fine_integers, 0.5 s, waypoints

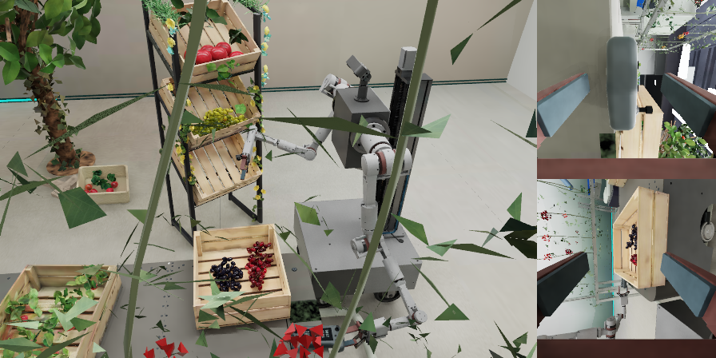R 540 -85 279, 25 91 -33, 0 -34 -94, 77. L 205 712 19, 98 18 0, 0 0 100, 77. Camera 582 1624 1419, -8 -82 -56, -99 10 0
54002,-8539,27920,-19065,1701,-2448,7697,20546,71238,1932,11246,13396,13380,7660

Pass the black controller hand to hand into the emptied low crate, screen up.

54002,-8540,27921,-19061,1702,-2455,7791,22402,71526,1931,11255,13400,13370,7806
